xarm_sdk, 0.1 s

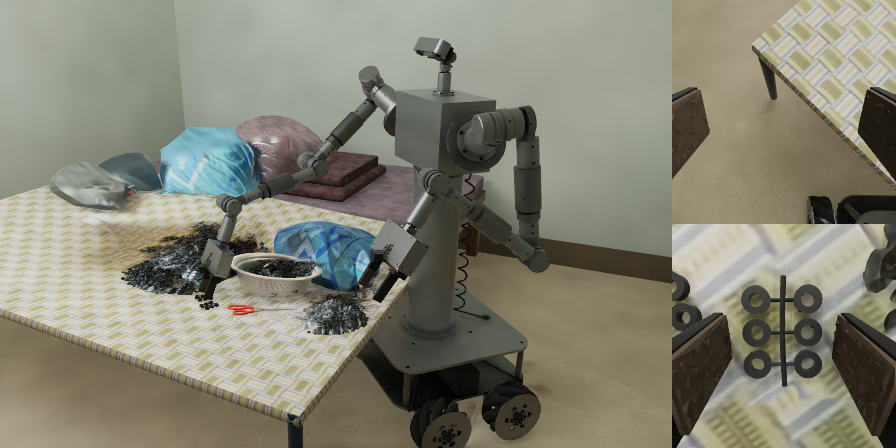R 696 -176 26, 39 10 -91, 15 -99 -5, 53. L 372 439 270, 57 0 -82, 1 -100 1, 78. Camera 890 1615 902, -32 -88 -34, -94 34 0
right.set_servo_cartesian([695.9, -176.3, 25.7, -177.0, -23.8, 7.4])
right.set_gripper_position(572)
left.set_servo_cartesian([371.8, 438.7, 269.9, 179.2, -34.5, 1.3])
left.set_gripper_position(850)

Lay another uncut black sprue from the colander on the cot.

right.set_servo_cartesian([694.5, -176.8, 36.2, -177.0, -23.7, 7.3])
right.set_gripper_position(625)
left.set_servo_cartesian([371.9, 438.7, 270.0, 179.2, -34.5, 1.3])
